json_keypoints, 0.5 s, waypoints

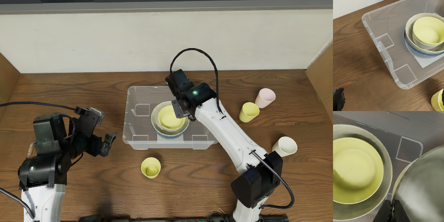R 409 -77 218, 44 -9 -89, 22 -95 21, 4. L 289 214 287, 67 -37 -64, -48 -88 0, 92. Camera 21 20 883, 49 -2 -87, -3 -100 1
{"right": {"points": [355.9, -65.6, 324.8, 406.2, -65.3, 215.3, 411.4, -87.7, 220.1]}, "left": {"points": [208.6, 258.4, 364.2, 261.9, 164.4, 287.5, 316.1, 262.8, 287.0]}}

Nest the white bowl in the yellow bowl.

{"right": {"points": [352.0, 12.1, 287.5, 397.3, 20.5, 176.2, 405.9, 2.9, 180.2]}, "left": {"points": [208.6, 258.4, 364.2, 261.7, 164.0, 287.5, 316.4, 263.1, 287.0]}}
